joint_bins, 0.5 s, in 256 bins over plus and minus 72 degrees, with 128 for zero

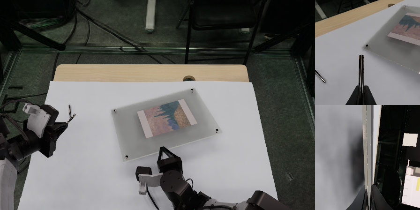R joints 51 86 14 49 31 -77, 279 -27 75, 90 28 -34, 33 10 94, 6. L joints 29 73 49 -32 49 47, 321 262 169, 69 -49 -54, -57 -82 2, 5. Camera -4 -15 849, 50 1 -86, 0 -100 -1

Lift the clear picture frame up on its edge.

127 127 129 127 127 128 0 128 128 128 128 128 128 1
